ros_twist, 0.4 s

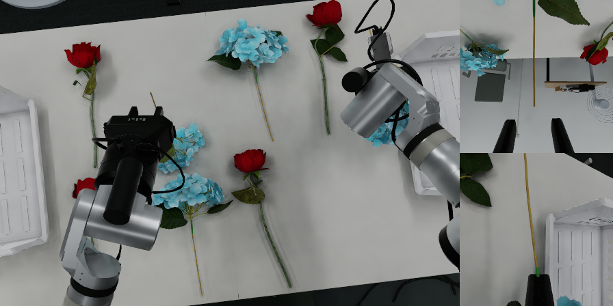R 484 -398 118, 38 -44 -82, 1 -88 48, 1. L 438 121 244, 79 -13 -59, 12 99 -5, 40. Camera 231 -16 962, 16 -2 -99, -11 -99 0

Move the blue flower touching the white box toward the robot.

right_twist: {linear: {x: -0.002, y: 0.001, z: 0.049}, angular: {x: 0.00, y: 0.00, z: -0.03}}
right_gripper: {position: 0.000}
left_twist: {linear: {x: 0.000, y: 0.000, z: 0.000}, angular: {x: 0.00, y: 0.00, z: 0.00}}
left_gripper: {position: 0.041}
